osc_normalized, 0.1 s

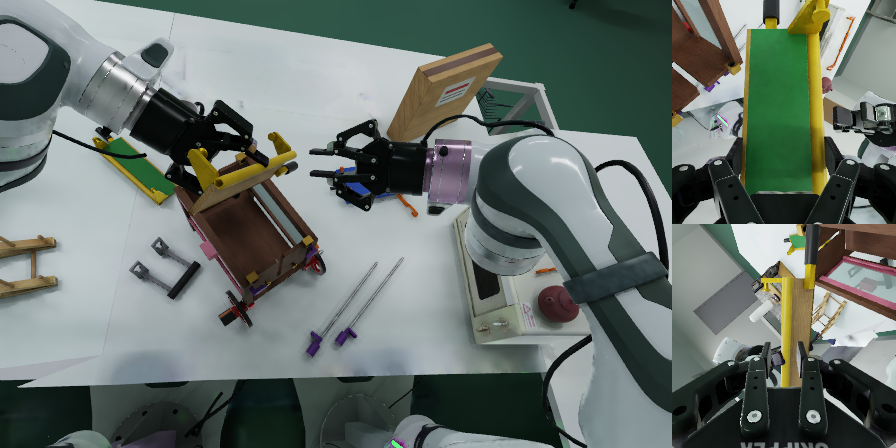R 462 -52 436, 23 91 -36, -68 -11 -72, 31. L 440 50 411, -22 -83 -52, 32 -56 76, 73. Camera 150 11 868, 43 -18 -89, -2 -98 19

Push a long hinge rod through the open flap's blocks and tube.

[0.000, -0.004, 0.000, 0.000, 0.000, 0.000, 0.29, 0.000, 0.000, 0.000, 0.000, 0.000, 0.000, 0.26]
